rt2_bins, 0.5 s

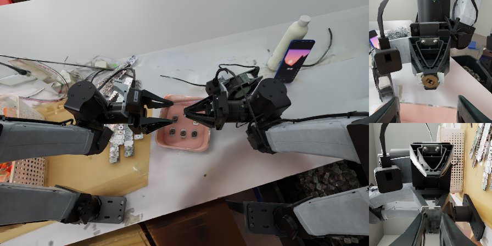R 249 -1 171, -5 100 0, -2 0 -100, 16. L 247 56 170, 6 -100 0, -100 -6 1, 51. Camera 56 -4 554, 39 4 -92, 5 -100 -2

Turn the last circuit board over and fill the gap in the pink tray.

0 127 128 128 128 128 128 231 127 118 129 128 128 128 119
